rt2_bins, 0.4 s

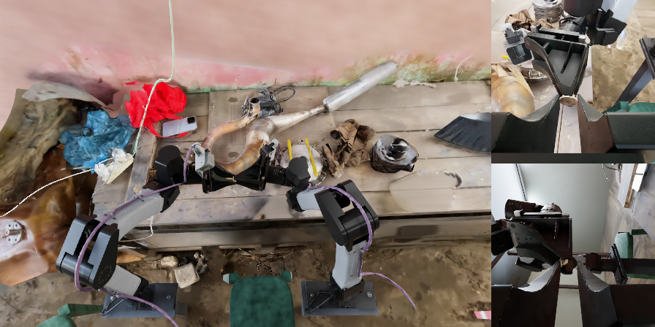R 322 0 195, 19 98 7, -2 7 -100, 21. L 315 19 206, 9 -99 -10, -100 -9 1, 22. Camera -88 -38 981, 51 1 -86, -1 -100 -2

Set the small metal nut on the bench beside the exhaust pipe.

0 128 128 128 128 127 129 109 127 128 127 129 130 128 255
